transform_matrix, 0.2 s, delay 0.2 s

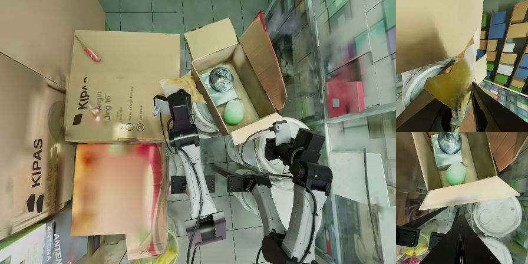R 195 -149 1181, 43 7 -90, 20 -98 3, 0. L 376 192 1167, 78 1 -63, 63 -2 78, 30. Camera 148 187 1840, 12 -9 -99, 0 -100 9
right matrix: 0.877 0.205 0.434 0.195 0.195 -0.978 0.067 -0.149 0.438 0.026 -0.899 1.181; gripper: 0.000
left matrix: 0.003 0.629 0.777 0.376 1.000 -0.019 0.012 0.192 0.022 0.777 -0.629 1.167; gripper: 0.030

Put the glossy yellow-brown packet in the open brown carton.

right matrix: 0.876 0.248 0.414 0.189 0.227 -0.969 0.100 -0.145 0.426 0.006 -0.905 1.164
left matrix: -0.022 0.665 0.746 0.415 0.998 -0.028 0.054 0.142 0.056 0.746 -0.663 1.159; gripper: 0.026
